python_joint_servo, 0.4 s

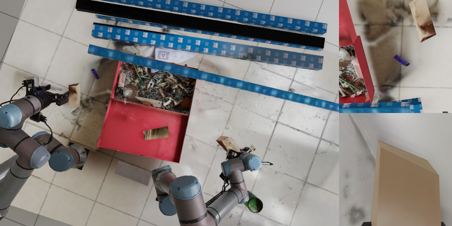R joints 37 -75 123 -138 -90 -113, 390 -617 24, 0 0 -100, -87 49 0, 72. L joints 73 -127 112 -102 -82 -16, 366 381 420, 48 -1 -88, -1 100 -2, 88. Camera 414 -140 1511, 4 1 -100, 37 -93 1
right.servo_j([0.643, -1.316, 2.147, -2.403, -1.578, -1.976])
right.gripper.move(0.072)
left.servo_j([1.269, -2.225, 1.957, -1.781, -1.439, -0.280])
left.gripper.move(0.088)

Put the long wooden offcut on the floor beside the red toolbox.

right.servo_j([0.648, -1.367, 2.118, -2.322, -1.578, -1.972])
right.gripper.move(0.032)
